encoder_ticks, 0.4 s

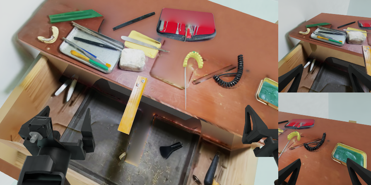R joints 3 4 0 -105 -7 0 34, 445 -217 80, 93 3 -38, 1 -100 -5, 85. L joints -4 -6 0 106 4 -1 -36, 441 217 78, 92 -3 -40, -5 -100 -3, 85. Camera 357 66 525, 28 -1 -96, 0 -100 1
2087,2092,2044,852,1972,2047,2432,85,2000,1982,2044,3255,2098,2038,1643,85

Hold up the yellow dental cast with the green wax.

2025,2133,2062,858,1867,2115,2623,28,2160,2013,1939,3183,2081,1977,1431,26
